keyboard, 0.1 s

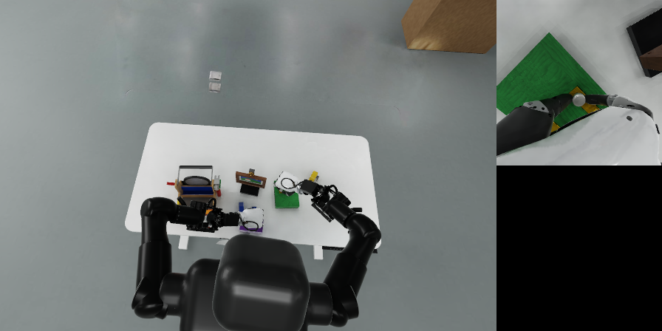R 172 1200 404, -17 98 -9, -75 -7 66, 12, tips -19 120 199, -20 160 220, -32 110 174, -53 115 167, -72 125 156. L 32 1189 242, -5 100 -5, 100 5 1, 25, tips 30 113 189, 33 175 200, 39 126 148, 60 131 142, 82 134 135. Camera 1247, 1 91 41, 100 -1 0

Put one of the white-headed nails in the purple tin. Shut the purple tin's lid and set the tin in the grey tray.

R> r6 x12 L> a4 x24
